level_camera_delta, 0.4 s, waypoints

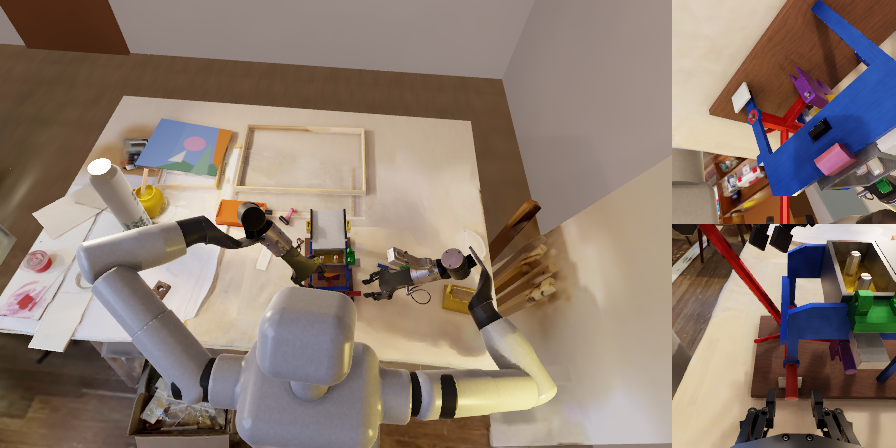R 122 1066 518, -86 50 -3, -3 0 100, 34. L -21 980 491, 63 71 -32, 68 -30 67, 31. Camera 1152, 2 82 57, 100 -3 0

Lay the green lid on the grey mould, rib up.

R612522567495529481501 L500500500
